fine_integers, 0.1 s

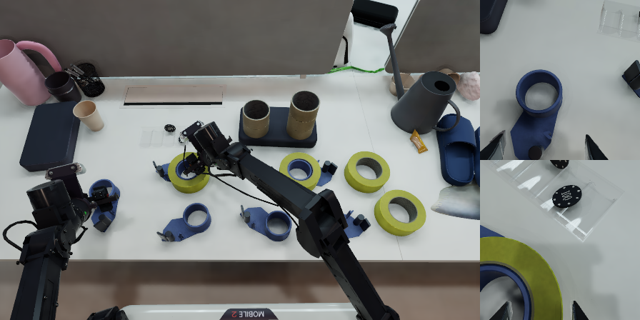R 472 137 79, 48 47 -74, 68 -74 -3, 42. L 301 388 175, 70 19 -69, 26 -97 0, 56. Camera -8 -1 849, 51 2 -86, 0 -100 -2
47228,13690,7860,-25090,-9641,-9615,4182,30142,38824,17480,-27676,-3694,-11966,5635

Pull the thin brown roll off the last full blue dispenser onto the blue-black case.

44865,9415,9598,-25116,-9823,-9650,4238,29297,32234,16681,-28260,-1497,-12532,6116
